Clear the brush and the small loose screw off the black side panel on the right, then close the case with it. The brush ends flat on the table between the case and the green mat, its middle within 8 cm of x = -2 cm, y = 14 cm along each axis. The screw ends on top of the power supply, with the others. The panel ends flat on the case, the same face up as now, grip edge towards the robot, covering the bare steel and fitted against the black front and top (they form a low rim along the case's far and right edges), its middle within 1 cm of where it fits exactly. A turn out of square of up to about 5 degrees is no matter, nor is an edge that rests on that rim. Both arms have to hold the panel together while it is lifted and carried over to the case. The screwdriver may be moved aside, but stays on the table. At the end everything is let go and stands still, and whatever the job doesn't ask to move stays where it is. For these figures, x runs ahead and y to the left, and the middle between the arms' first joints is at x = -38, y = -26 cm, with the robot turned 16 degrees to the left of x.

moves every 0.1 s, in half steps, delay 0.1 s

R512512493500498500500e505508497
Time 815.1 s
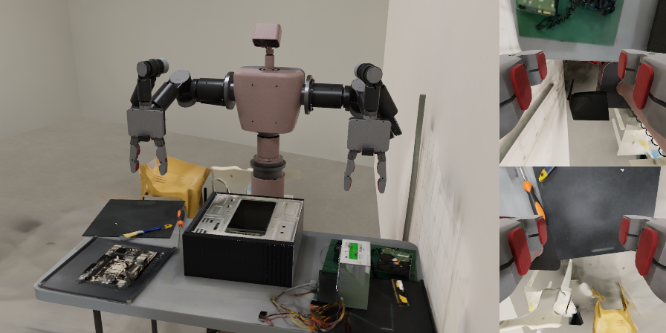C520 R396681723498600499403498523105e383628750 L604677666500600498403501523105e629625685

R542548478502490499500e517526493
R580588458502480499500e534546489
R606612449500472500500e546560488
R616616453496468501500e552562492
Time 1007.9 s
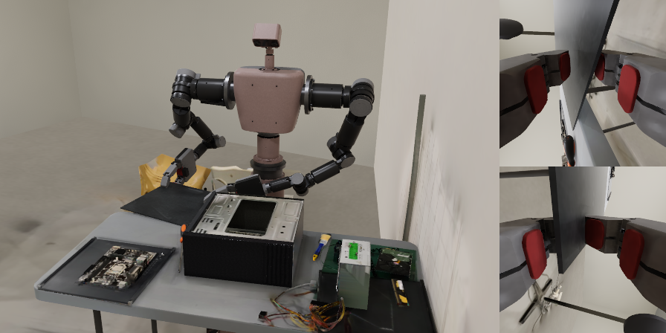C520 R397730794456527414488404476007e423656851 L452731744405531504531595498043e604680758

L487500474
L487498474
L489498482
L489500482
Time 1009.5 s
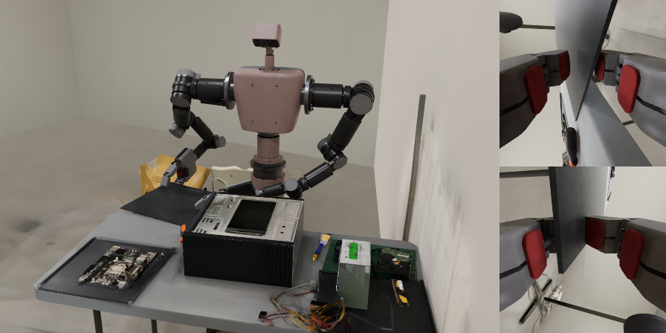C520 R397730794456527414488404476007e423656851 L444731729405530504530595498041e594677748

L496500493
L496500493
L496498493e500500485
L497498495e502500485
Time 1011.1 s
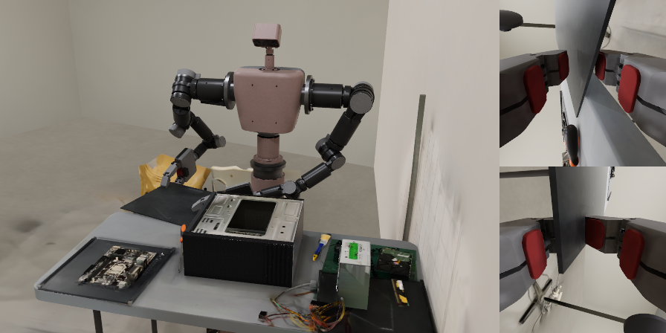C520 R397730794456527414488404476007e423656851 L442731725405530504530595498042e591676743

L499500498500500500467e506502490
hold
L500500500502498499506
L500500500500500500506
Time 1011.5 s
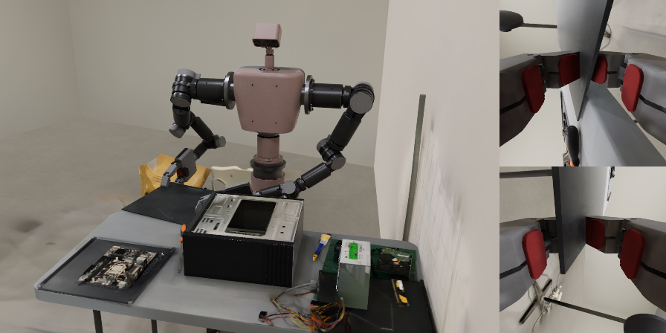C520 R397730794456527414488404476008e423656851 L441731725405530504530595498006e591676742

L500500500500500500505
L500498500500500500505
hold
L500500500502500499505
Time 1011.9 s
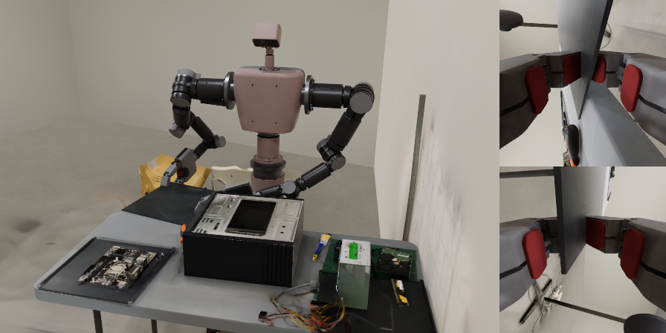C520 R397730794456527414488404476007e423656851 L441731725405530504530595498007e591676742

hold
hold
hold
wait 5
R500488500 L500488500499500504500
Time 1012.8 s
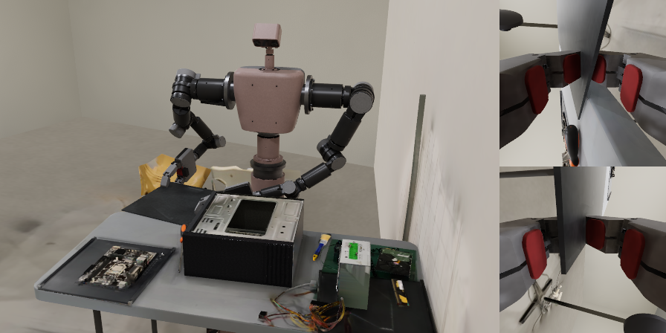C520 R397730794456527414488404476007e422656851 L441731725405530504530595498008e591676742

R500476500496500501500 L500476500500500506500
R500474500494500502500 L499474498500498506500
R500476500495500503500 L500474500500500506500
R498474501 L500474500502500506500
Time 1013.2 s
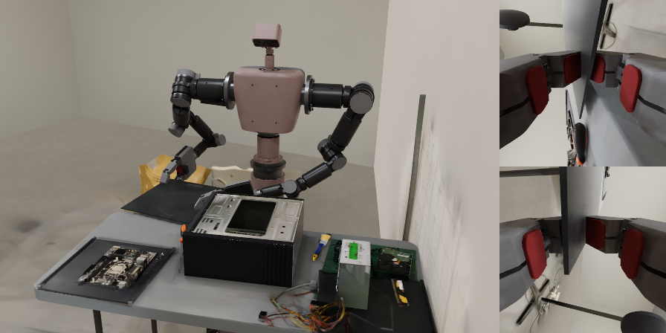C520 R397725794456524414489403479008e421655852 L441726725403526504526597499008e592677743

R500476500496500501500 L500474500499500504500
R500474500494500502500e502498501 L501474502499500504500
R502484499 L500484500
L502496499
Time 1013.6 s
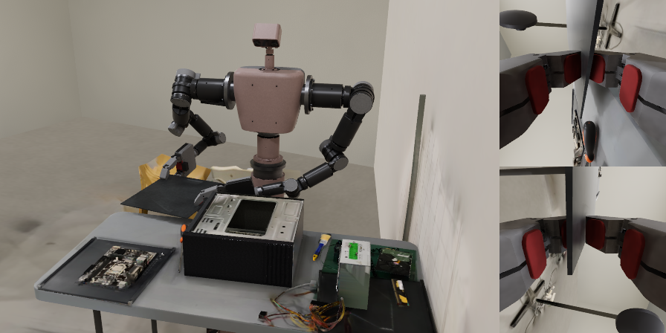C520 R397719794455520413490402482008e421654853 L441720724403522504522598499008e594677743

hold
hold
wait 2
R500488500 L500488500499500502500
R500476500499500502500 L500476500
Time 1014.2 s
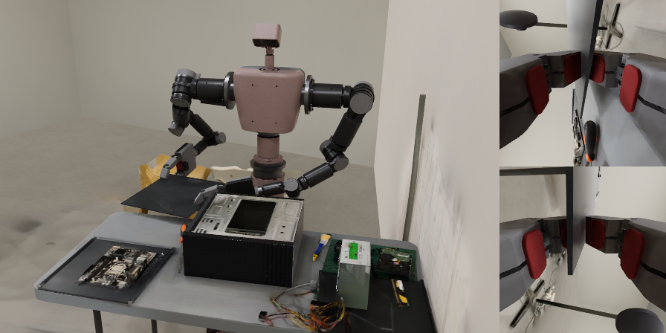C520 R397719794455520413490402482008e420654853 L441719724402522504522598499008e595677743

R498474501 L500474500501500502500
R500474500498500501500 L500472500
R500472500 L500472500499500502500
R500472500496500501500 L501472502499502504500
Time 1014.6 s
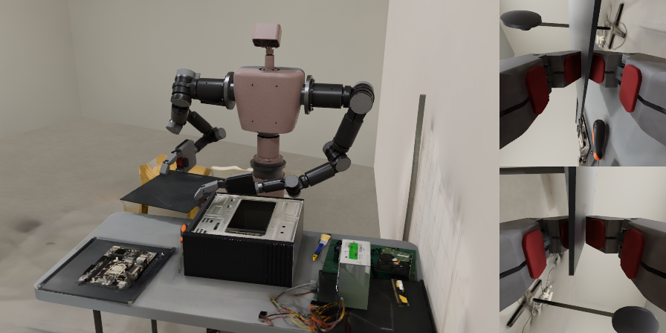C520 R397713794455519413492402484008e417651854 L441713724402520504520598500008e597678742

R498474501 L501474502
R500478500 L500478500
R502476499498500501500 L500476500499500502500
R502474499 L502472499499500504500e504502507
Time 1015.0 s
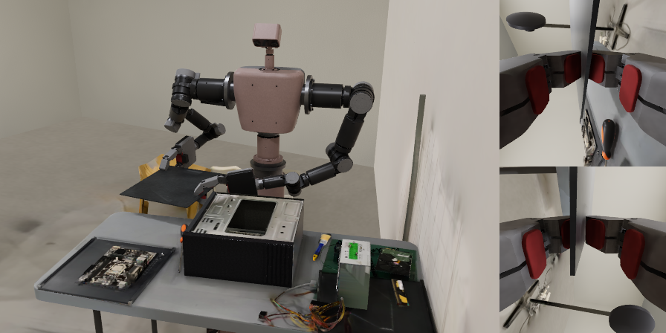C520 R397707794454517413492401485008e414649855 L441708724402518504518598499008e599678740

R502474499498500501500 L502472499
R501474498496500501500e486500495 L501474498501498502500
R499474498e486502493 L502474499499500504500
R501474498498498501500 L502474499
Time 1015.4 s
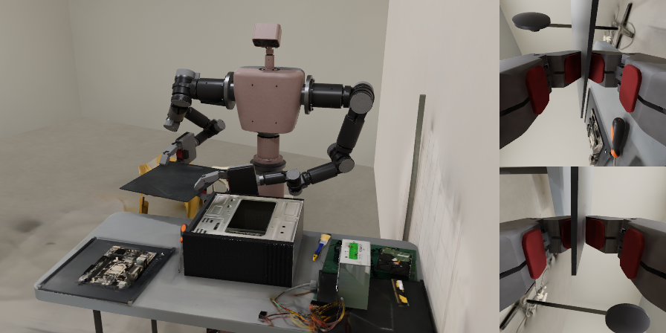C520 R398701794454514412493401487008e411648856 L442701724401515504515599499008e600679740

R501474498 L503474497501498502500
R501476498498500501500 L502476499e505502503
R507478494496500501500 L507478496501500504500
R510480491 L511478489
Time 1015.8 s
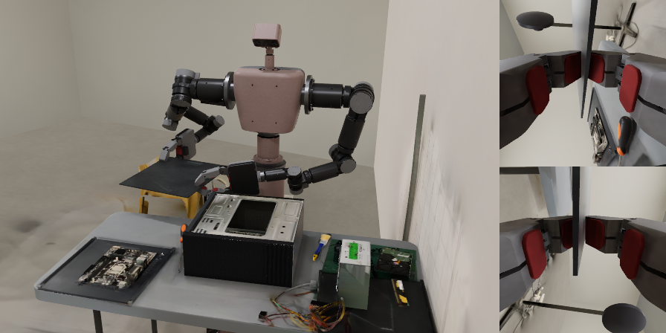C520 R398696793455513412494401489007e409646856 L443697724401514504514599499008e602679739

R510480489498498501500 L513480488501498502500
R511478489499498502500e490506492 L514480492501496504500
R511478489497498503500e489508490 L514480492
R513480486 L514480490501498502500
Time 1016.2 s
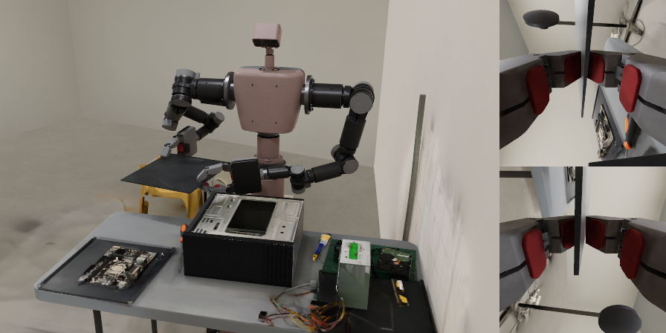C520 R400691791456511411496401490008e407646856 L445692722401511502511599500008e605679739

R511480487498498501500 L514478490499498502500e512502507
R510482489 L514480492499498502500e509504512
R511484489498498501500 L515486488501496502500
R513484486496496501500 L517486487501496504500
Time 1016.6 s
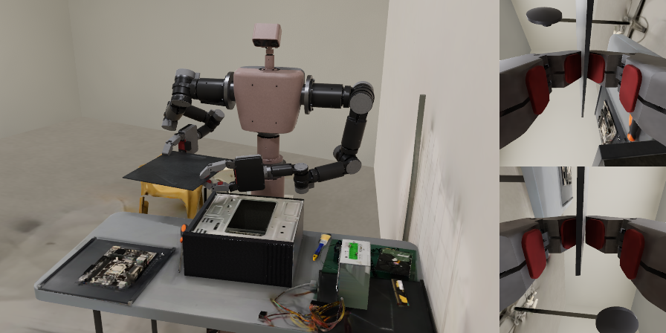C520 R403686788457508410497400493008e406646855 L449686719400509500509600499008e608680739

R514484484 L519486487
R514484484498498501500 L519484487501498502500
R513484486496498501500e495512491 L517484487499496504500
R513484486e495512489 L517486487e511504520
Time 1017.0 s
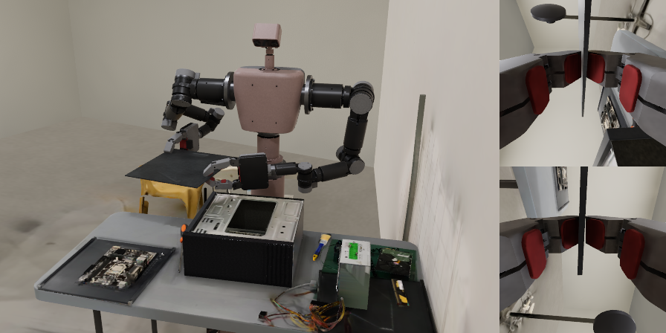C520 R406683785458506409498400494007e405646855 L452684717400507498507600500008e611680740

R516484483498498499500 L519486487501496502500
R514486484496496501500 L519484485
R514488484 L519486487501498502500
R516490483500498500500 L521490486501496502500e515502510
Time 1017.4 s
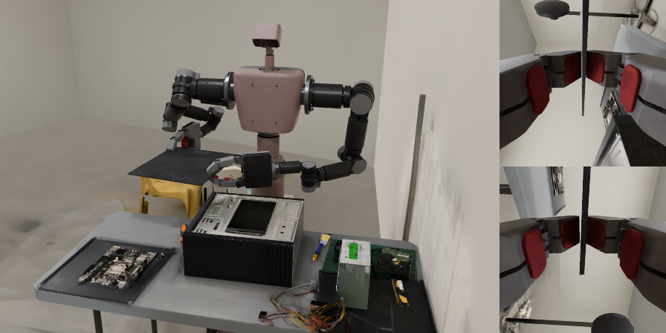C520 R409679781460504408499400496008e404647854 L457680714400505496505600500008e615681742

R516490481500496500500 L521492486
R516490481 L521492484501496502500
R516490483 L521492484
R516490483498498501500 L521490486500496500500
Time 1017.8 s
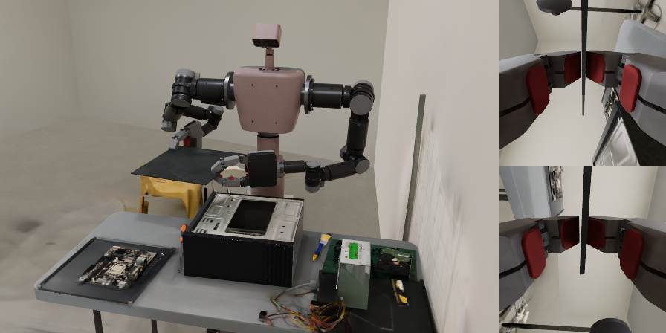C520 R412678778462504408499400496008e404647854 L461678711400504493504600500008e618681743

R516490483498496501500 L521490486
R512492484 L518494489500498500500
R514496484499498498500 L517496487500496500500e511500511
R516496483500496500500 L521496484e512500513
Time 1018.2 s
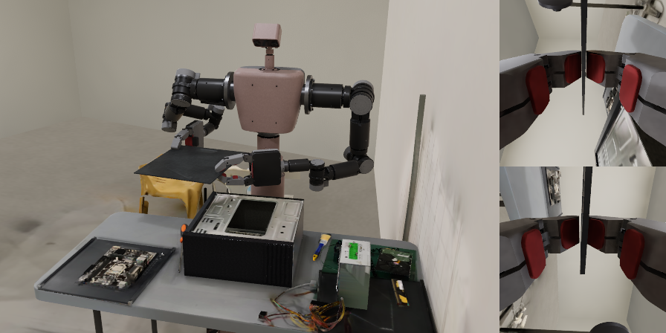C520 R416676774463503407499400497008e404647853 L465676708401504490504600500008e622680742

R516496481 L523496484500496500500
R518496481500498500500 L523498484500494500500
R518496481 L523498484
R518496481499496498500e498510492 L523498484500496500500
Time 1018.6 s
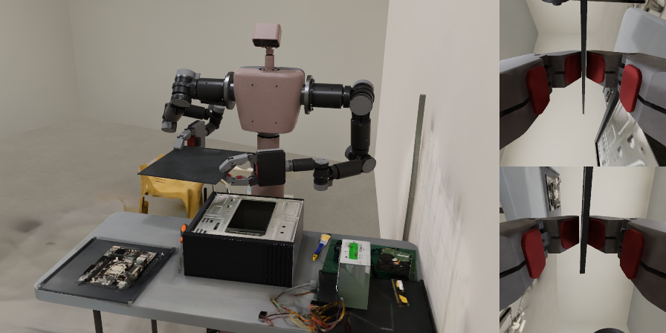C520 R419675770466503406500400497008e404648853 L470675704401504487504600500008e625680745

R518496481e495510491 L523496484
R516496481500498500500 L521498486500496500500
R516498481500496500500 L521500484
R518500481 L523500486500496500500
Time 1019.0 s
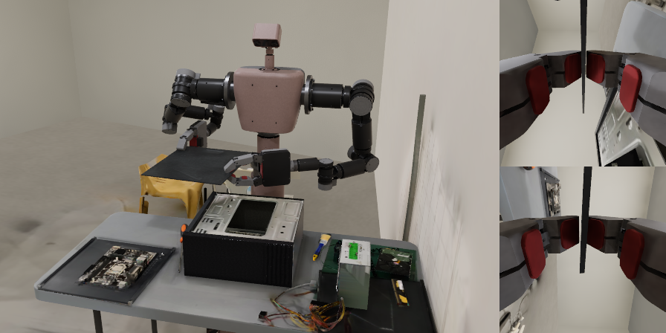C520 R424674766469503405499400497007e404650852 L475675701401503484503600500008e629680746

R518500481 L523500484
R518500481500498500500 L523502486500496500500
R518500481500496500500 L523500484
R518500481 L523500484502496499500e519496501
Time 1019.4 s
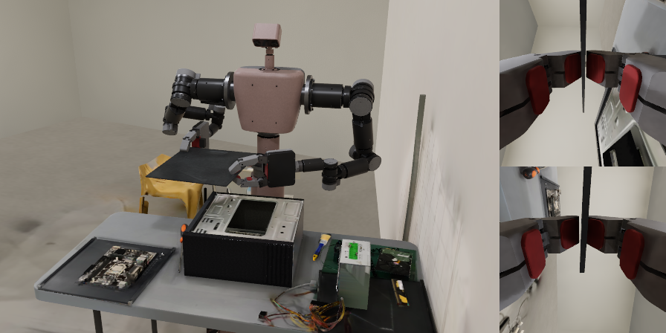C520 R428674761471504404499400496008e404651851 L480675697402503482503600500008e632679748

R518500481500496500500 L523500484
R516498483 L521502486500496500500
R516498483 L523500484
R518500481498498501500 L523500484500496500500
